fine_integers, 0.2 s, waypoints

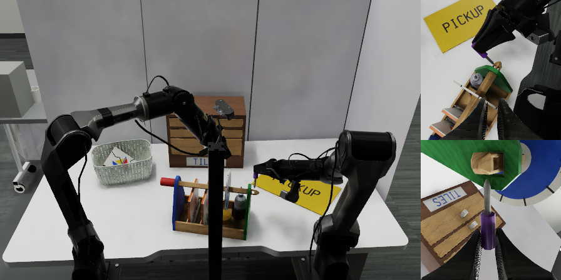R 244 -152 189, 52 78 -35, -50 61 62, 13. L 184 -44 294, 17 -54 -82, -95 -31 1, 9. Camera -657 28 870, 84 -3 -54, -4 -100 0
24430,-15178,18862,-2775,20869,11000,1267,18354,-4400,29404,21863,-15862,6788,901

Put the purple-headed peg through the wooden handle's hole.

23880,-14990,18174,-2801,20878,11057,0,18345,-4395,29397,21868,-15877,6763,852
